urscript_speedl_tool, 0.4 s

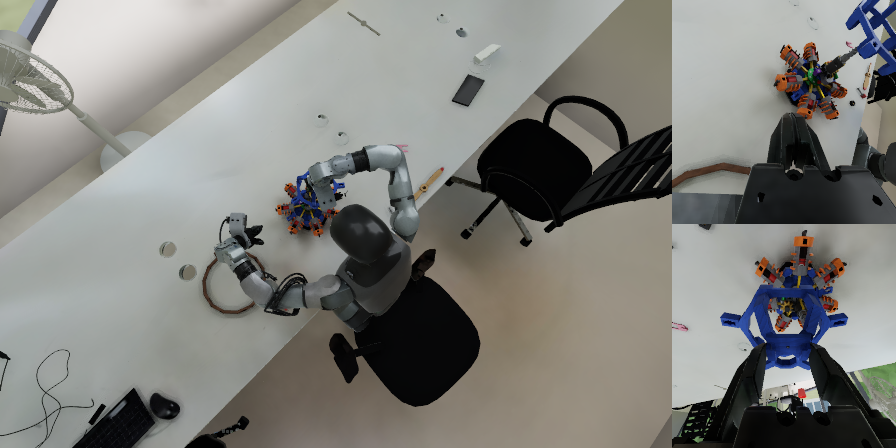R -63 987 441, -10 97 20, -94 -3 -33, 42. L -261 1083 333, 41 64 65, 90 -40 -18, 0. Camera 1235, -1 95 30, 100 1 0

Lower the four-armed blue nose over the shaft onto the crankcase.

speedl(in_tool([0.039, 0.070, 0.079, 0.03, -0.02, -0.05]), a=5) # right
rq_move(255) # right
speedl(in_tool([0.000, 0.000, 0.000, 0.00, 0.00, 0.00]), a=5) # left
rq_move(255) # left
